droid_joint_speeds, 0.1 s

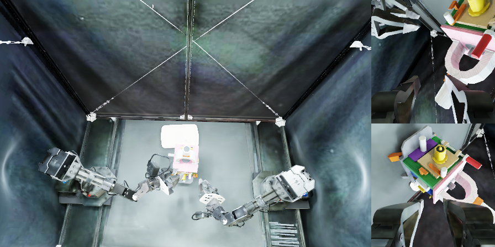R joints 30 7 30 -68 76 0, 8 -87 176, 80 42 -43, 4 68 73, 29. L joints -18 -7 37 -84 -51 31, 30 27 254, 53 -81 -25, 63 58 -52, 35. Camera -212 12 1254, 44 -1 -90, 2 -100 2

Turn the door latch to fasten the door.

[-0.12, 0.28, -0.29, -0.04, -0.07, -0.07, 0.57, 0.38, -0.34, 0.48, 1.11, 0.60, -0.22, 0.44]
